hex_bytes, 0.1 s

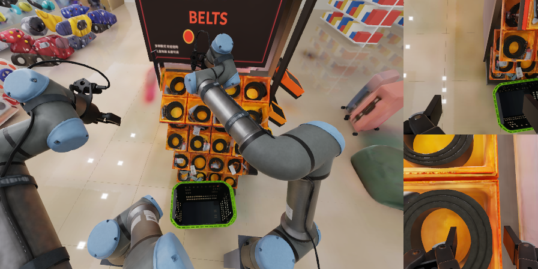R 5 478 819, -27 78 56, 9 -56 82, 53. L -374 471 449, 3 88 48, 100 2 -9, 88. Camera 1777, 1 77 64, 100 -1 0

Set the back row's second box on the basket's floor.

7FB7FC808800800800647800800800800800800000
